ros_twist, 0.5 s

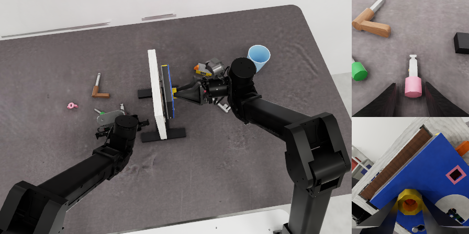R 436 -44 171, 0 100 0, 70 0 -71, 28. L 448 143 14, 78 9 -62, 11 -99 0, 36. Camera 149 -6 747, 35 -4 -94, -14 -99 -1

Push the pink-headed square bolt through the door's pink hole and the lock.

right_twist: {linear: {x: 0.000, y: 0.000, z: 0.000}, angular: {x: 0.00, y: 0.00, z: 0.00}}
right_gripper: {position: 0.000}
left_twist: {linear: {x: 0.001, y: 0.001, z: 0.000}, angular: {x: -0.01, y: -0.01, z: -0.01}}
left_gripper: {position: 0.000}
